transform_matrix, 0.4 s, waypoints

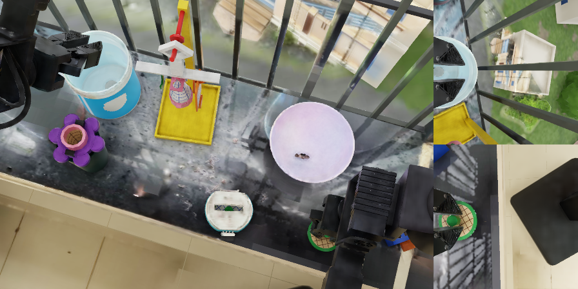R 228 -180 25, -1 1 -100, 49 87 0, 17. L 592 156 179, 49 -42 -77, -64 -76 0, 19. Camera 174 34 891, 28 -6 -96, -21 -98 0
right matrix: -0.870 0.494 -0.007 0.228 0.494 0.870 0.007 -0.180 0.009 0.002 -1.000 0.025; gripper: 0.017
left matrix: 0.588 -0.645 0.489 0.592 -0.492 -0.764 -0.417 0.156 0.643 0.005 -0.766 0.179; gripper: 0.019

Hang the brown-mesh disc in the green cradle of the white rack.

right matrix: -0.858 0.514 0.017 0.233 0.514 0.857 0.041 -0.169 0.007 0.044 -0.999 0.056; gripper: 0.000
left matrix: 0.605 -0.659 0.447 0.539 -0.386 -0.734 -0.560 0.145 0.697 0.166 -0.698 0.184; gripper: 0.018
